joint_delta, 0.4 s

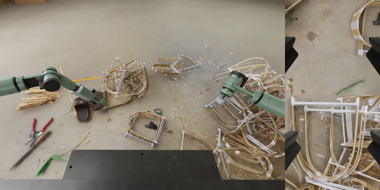R joints 140 -51 -139 -90 23 97 21, 666 -529 217, 48 -48 -73, 27 -71 65, 74. L joints 40 52 -28 -94 -67 56 -40, 619 258 228, 19 -41 -89, -38 -87 32, 74. Torso joints 16. Base. Camera 106 -1 899, 66 0 -75, 0 -100 0

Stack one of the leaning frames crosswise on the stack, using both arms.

R508505486505508499508501 L500500500500500500500501 B500500500
